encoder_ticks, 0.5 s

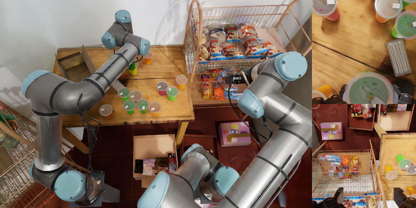R joints 45 -127 111 -95 -70 -41, 371 -385 408, 47 1 -88, -1 100 1, 88. L joints 63 -55 65 -101 -90 -52, 710 113 174, 0 0 -100, -42 91 0, 75. Camera -91 -28 1066, 48 -1 -88, -2 -100 0
2564,603,3315,971,1247,1579,88,2760,1425,2792,903,1024,1454,75

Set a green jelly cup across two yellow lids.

2564,603,3315,971,1247,1579,88,2808,1509,2655,957,1024,1503,35
